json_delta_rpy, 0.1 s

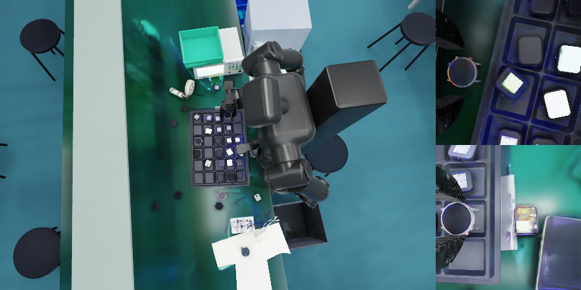R 113 -234 52, 0 0 -100, -99 12 0, 47. L -9 14 40, 0 1 -100, 12 -99 -1, 64. Camera 266 296 1483, -4 -24 -97, -99 16 1

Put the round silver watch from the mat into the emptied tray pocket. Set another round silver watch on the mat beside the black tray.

{"right": {"position": {"x": 1.1, "y": 0.1, "z": 0.2}, "rotation": {"roll": -0.1, "pitch": -0.1, "yaw": 0.4}, "grip": 0.35}, "left": {"position": {"x": -0.1, "y": -0.7, "z": 2.0}, "grip": 0.62}}
